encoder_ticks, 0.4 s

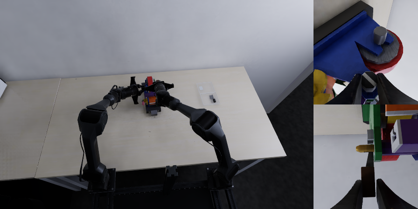R joints 42 126 -96 -70 32 -92, 510 7 179, 86 10 -49, -11 99 1, 15. L joints -10 120 -75 -92 28 -11, 506 105 131, 61 -58 -54, 70 7 71, 19. Camera -173 20 1005, 54 0 -84, -2 -100 -1
2522,3476,957,1251,2411,1000,15,1929,3410,1195,1004,2367,1919,19

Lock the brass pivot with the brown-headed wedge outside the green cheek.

2524,3484,962,1231,2410,1024,0,1929,3410,1195,1004,2367,1919,0
